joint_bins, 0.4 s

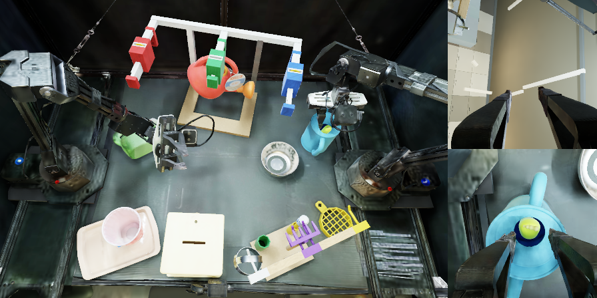R joints -49 -19 38 9 84 -138, 129 -319 139, -26 -5 -96, 2 100 -6, 32. L joints 21 14 50 -123 102 35, -49 90 247, -63 -64 43, 63 -10 77, 27. Camera -317 -1 840, 45 -1 -89, 2 -100 2

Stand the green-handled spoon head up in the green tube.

128 128 128 129 129 128 0 128 128 128 128 128 128 114
